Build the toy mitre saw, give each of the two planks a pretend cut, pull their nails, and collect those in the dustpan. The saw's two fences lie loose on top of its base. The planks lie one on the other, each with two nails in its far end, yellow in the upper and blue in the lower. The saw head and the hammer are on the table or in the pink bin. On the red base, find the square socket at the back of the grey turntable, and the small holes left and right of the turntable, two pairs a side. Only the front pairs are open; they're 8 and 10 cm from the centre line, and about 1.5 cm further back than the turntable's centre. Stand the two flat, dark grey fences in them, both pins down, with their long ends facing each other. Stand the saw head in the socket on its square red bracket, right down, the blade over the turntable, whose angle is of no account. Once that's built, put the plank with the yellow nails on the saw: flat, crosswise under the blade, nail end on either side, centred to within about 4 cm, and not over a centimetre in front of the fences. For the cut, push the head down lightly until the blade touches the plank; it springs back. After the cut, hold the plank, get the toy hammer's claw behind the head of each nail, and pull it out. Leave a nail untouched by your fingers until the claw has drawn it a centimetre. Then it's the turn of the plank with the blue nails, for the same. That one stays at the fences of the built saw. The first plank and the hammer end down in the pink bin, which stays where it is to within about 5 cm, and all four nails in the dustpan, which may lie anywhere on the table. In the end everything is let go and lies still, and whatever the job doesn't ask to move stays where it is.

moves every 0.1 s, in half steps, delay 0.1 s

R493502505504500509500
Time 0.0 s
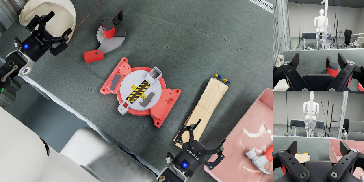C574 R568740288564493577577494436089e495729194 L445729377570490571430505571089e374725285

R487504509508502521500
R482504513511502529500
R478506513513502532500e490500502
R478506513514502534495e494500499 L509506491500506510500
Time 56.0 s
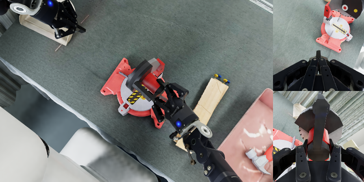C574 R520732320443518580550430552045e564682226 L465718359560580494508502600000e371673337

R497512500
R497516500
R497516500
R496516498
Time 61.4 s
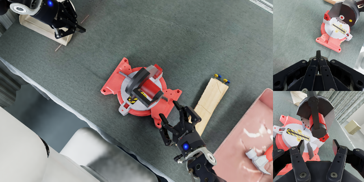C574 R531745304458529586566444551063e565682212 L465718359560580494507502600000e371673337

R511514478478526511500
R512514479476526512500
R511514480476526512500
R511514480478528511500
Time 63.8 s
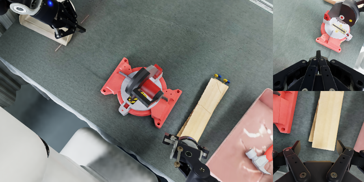C574 R547764279511595529593501463078e565684211 L465718359560580494507502600000e371673337

R504506492489512505500
R504506495491510504500
R505506497492512503500
R505506494491512504500
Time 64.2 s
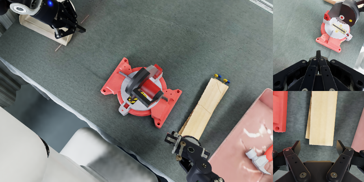C574 R548766276510597521589501455078e565684212 L465718359560580494507502600000e371673337

R504504495493510505500
hold
hold
hold
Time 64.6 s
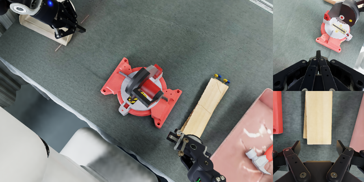C574 R548766276509598517586501450078e564685213 L465718359560580494507502600000e371673337

hold
R500514503
R501526504
R501530504
R502526503
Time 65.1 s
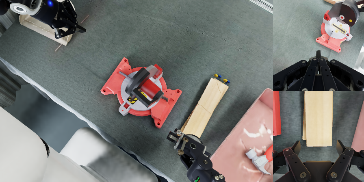C574 R549770276509598517586501449078e564686214 L465718359560580494507502600000e371673337

R501520502
R498518501
R498510501
R498510501
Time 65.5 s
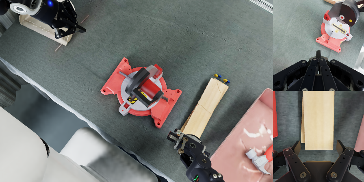C574 R549773277509598517586501449078e563689215 L465718359560580494507502600000e371673337

R501512502
R500514500
R501514502
R498510501
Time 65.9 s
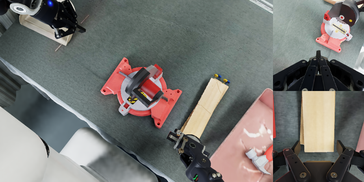C574 R549776277509598517586501449078e562690215 L465718359560580494507502600000e371673337

R498504501500500500460
R500502500500500500460
R500500500500500500460
R499500498500498500460
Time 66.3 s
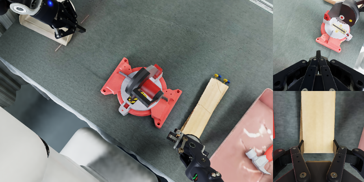C574 R549776277509598517586501449061e562690216 L465718359560580494507502600000e371673337

R499500498500498500460
R500500500500500500460
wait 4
R500484500
R500466500
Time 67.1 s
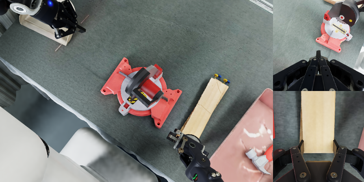C574 R549776277508598516586501449061e562690216 L465718359560580494507502600000e371673337

R503448500502496499490
R504438499502494499490
R504444492500486497490
R502454486500476497490
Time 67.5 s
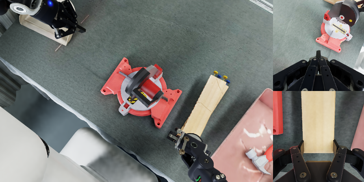C574 R548766276507598516588501453061e564684214 L465718359560580494507502600000e371673337

R499470478499468498490
R500482476497466500490
R498486472497464500490
R498486472497464500490
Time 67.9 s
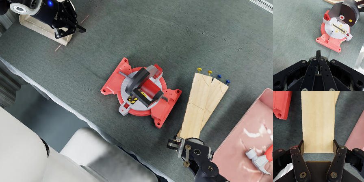C574 R547761272503599516597501475061e567677210 L465718359560580494507502600000e371673337

R496486471497464500490
R496486473499464498490
R496486473497464500490
R496488473497464500490
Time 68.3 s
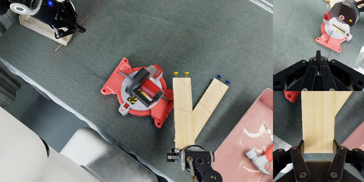C574 R546759266499599515600501503061e568672206 L465718359560580494507502600000e371673337

R498488472498464497490
R496488471496464498490
R495486472497464500490
R496486473497464500490
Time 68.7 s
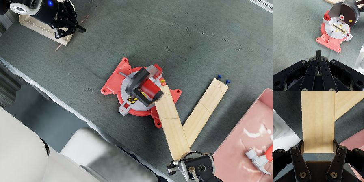C574 R544756260496599511595500530061e568669202 L465718359560580494507502600000e371673337

R495490482497466500490
R494492492500466500490
R489502522501468502490
R486510549501470502490
